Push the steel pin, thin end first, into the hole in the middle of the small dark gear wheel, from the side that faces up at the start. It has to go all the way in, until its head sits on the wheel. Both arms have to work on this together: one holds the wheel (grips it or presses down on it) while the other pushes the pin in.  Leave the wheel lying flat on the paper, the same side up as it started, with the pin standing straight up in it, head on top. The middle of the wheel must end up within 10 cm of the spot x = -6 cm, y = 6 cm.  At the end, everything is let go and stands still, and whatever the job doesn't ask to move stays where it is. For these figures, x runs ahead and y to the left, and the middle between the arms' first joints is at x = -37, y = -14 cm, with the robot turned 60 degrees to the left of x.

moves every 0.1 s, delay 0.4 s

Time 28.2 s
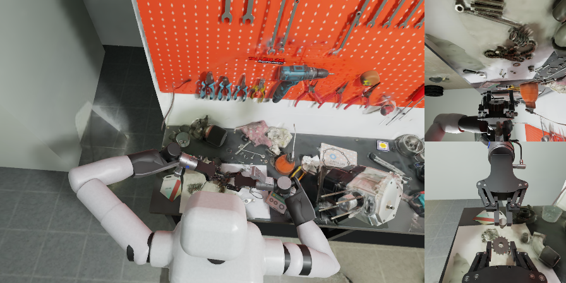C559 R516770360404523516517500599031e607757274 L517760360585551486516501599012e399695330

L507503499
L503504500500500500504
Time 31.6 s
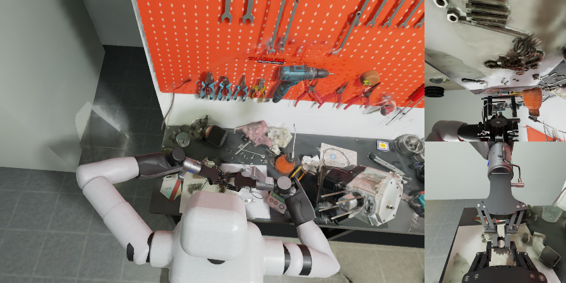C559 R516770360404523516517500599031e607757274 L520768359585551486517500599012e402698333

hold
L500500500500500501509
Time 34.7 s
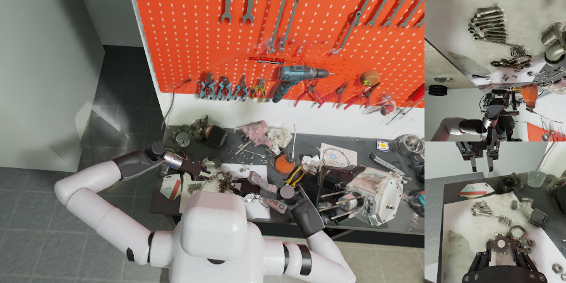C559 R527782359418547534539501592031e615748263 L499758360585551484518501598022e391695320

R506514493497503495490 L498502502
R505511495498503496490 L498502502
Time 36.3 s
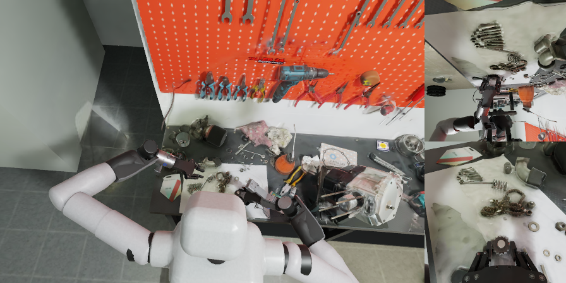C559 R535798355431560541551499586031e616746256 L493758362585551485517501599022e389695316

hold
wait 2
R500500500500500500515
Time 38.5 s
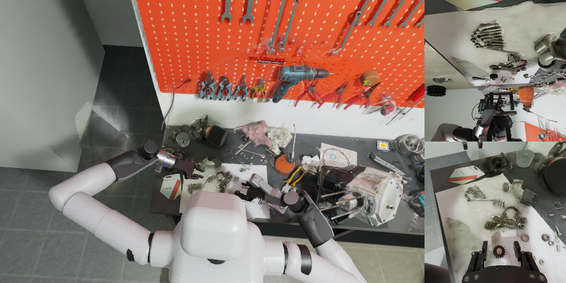C559 R536779354431560540550500586044e619740255 L493758362585551485517501599022e389695316

hold
hold
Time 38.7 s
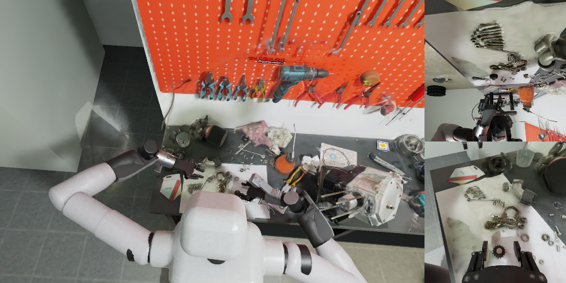C559 R536779354431560540550500586044e619740255 L493758362585551485517501599022e389695316

hold
hold
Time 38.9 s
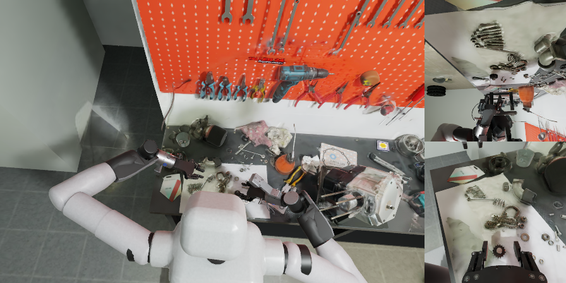C559 R536779353431560540550500586044e619740255 L493758362585551485517501599022e389695316

hold
hold
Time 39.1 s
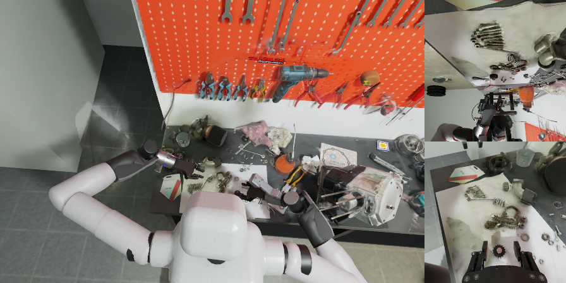C559 R536779353431560540550500586044e619740255 L493758362585551485517501599022e389695316

hold
hold
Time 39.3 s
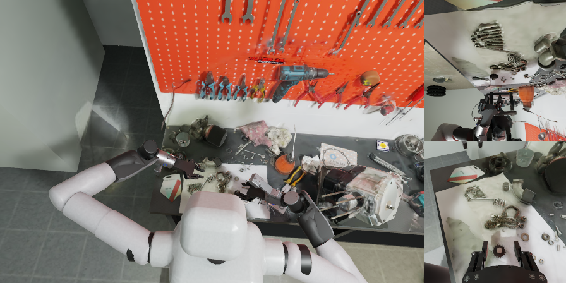C559 R536779353431560540550500586044e619740255 L493758362585551485517501599022e389695316

done
